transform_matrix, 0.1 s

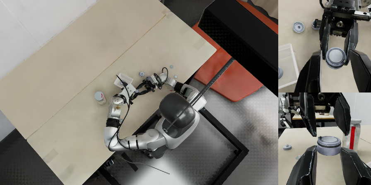R 263 2 98, 19 96 20, 98 -19 -2, 25. L 266 14 124, 0 -82 -58, -100 -2 2, 31. Camera -24 255 1392, 21 -19 -96, -67 -74 0
right matrix: -0.022 0.981 0.193 0.263 -0.195 -0.193 0.962 0.002 0.981 -0.017 0.196 0.098; gripper: 0.025
left matrix: 0.024 -1.000 0.002 0.266 -0.578 -0.015 -0.816 0.014 0.816 0.019 -0.578 0.124; gripper: 0.031

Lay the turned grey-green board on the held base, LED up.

right matrix: -0.023 0.981 0.193 0.263 -0.196 -0.194 0.961 0.002 0.980 -0.016 0.197 0.098; gripper: 0.000
left matrix: 0.024 -1.000 0.001 0.266 -0.578 -0.015 -0.816 0.015 0.816 0.019 -0.578 0.124; gripper: 0.032
